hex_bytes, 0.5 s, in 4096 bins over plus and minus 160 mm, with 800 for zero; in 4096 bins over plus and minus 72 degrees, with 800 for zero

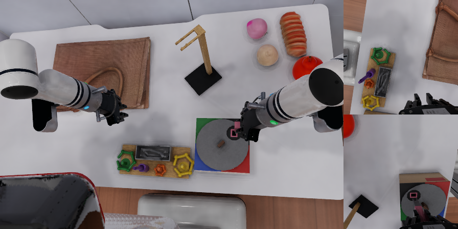R 23 663 144, -37 93 3, -7 0 -100, 15. L -282 649 197, 13 99 7, -19 -4 98, 17. Camera 831, -21 94 26, 98 22 0

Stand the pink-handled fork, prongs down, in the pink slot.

814803842800800800FFF800800800800800800AD7
